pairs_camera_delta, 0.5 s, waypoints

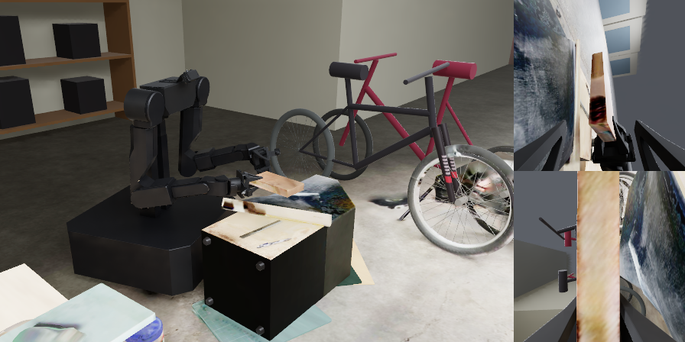R 12 43 1873, 92 -10 39, -4 94 34, 31. L 50 -21 2001, 43 40 -81, -14 -85 -50, 69. Camera 802, 0 -94 -34

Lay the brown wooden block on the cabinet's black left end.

R: position x=+2 y=-9 z=-6 rotation rx=+0.0 ry=+0.6 rz=-1.5 grip=-31 | L: position x=-15 y=+9 z=-8 rotation rx=-6.5 ry=+1.1 rz=+6.4 grip=+1
